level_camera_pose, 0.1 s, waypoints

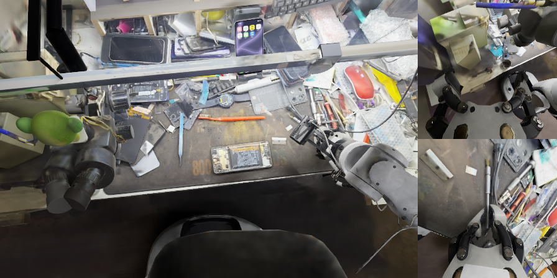R 304 822 201, -15 85 51, 58 -34 74, 7. L -451 566 30, 25 60 76, 95 0 -31, 120. Camera 836, 0 97 23, 100 0 0
R576705300485585551558466574007 L387641257525560576595500469120

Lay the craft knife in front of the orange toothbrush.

R576705300485585550557466575000
